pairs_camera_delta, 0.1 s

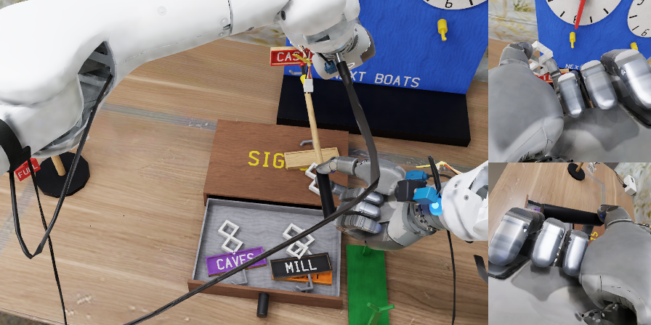R 106 14 778, -89 -31 34, -5 -66 -75, 12, tips -39 -149 230, -39 -171 232, -15 -140 134, 6 -140 130, 26 -146 123. L 97 -216 896, -21 -66 72, 72 39 57, 24, tips -40 154 224, -41 189 225, -16 156 126, 5 157 121, 24 162 112. Camera 883, 0 -60 -80

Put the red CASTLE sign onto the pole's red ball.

R: position x=+0 y=+0 z=+0 grip=-12 thumb thumb_x=+0 thumb_y=+1 thumb_z=+0 index index_x=+0 index_y=+0 index_z=+0 ring ring_x=+0 ring_y=+0 ring_z=+0 | L: position x=+0 y=+9 z=-1 rotation rx=+0.0 ry=+0.6 rz=+0.3 grip=-13 index index_x=+0 index_y=+0 index_z=+0
